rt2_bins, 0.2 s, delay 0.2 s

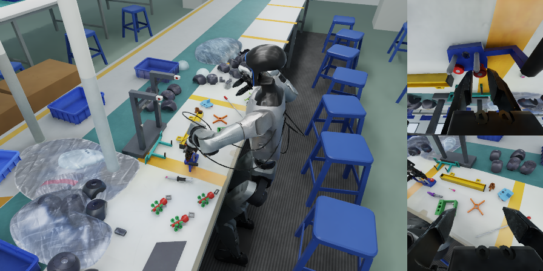R 160 -283 176, 74 32 -60, 35 -93 -6, 82. L 286 112 38, 28 -2 -96, 7 100 -1, 22. Camera -34 966 893, 22 -75 -63, -96 -28 0

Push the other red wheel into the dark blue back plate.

0 128 128 128 128 128 128 0 126 129 128 128 128 127 255
